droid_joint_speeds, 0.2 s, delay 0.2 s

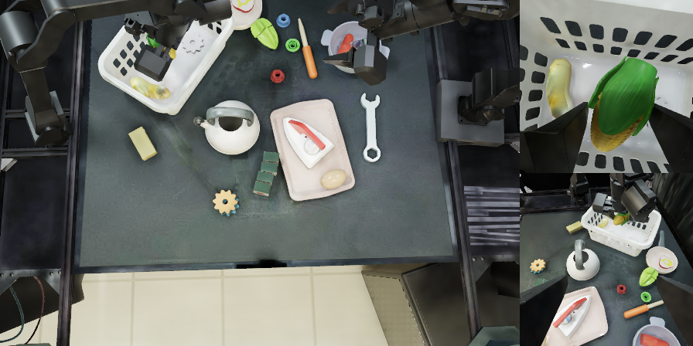R joints 0 71 74 -43 1 0, 53 -117 304, 12 76 -64, 99 -15 1, 86. L joints 13 110 90 -84 -15 -133, 156 207 99, 16 31 -94, 89 -45 0, 52. Camera -314 19 961, 20 -1 -98, -5 -100 0

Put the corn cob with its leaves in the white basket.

[0.00, 0.00, 0.00, 0.00, 0.00, 0.00, 0.00, 0.00, -0.03, -0.02, 0.01, 0.01, 0.04, 0.44]
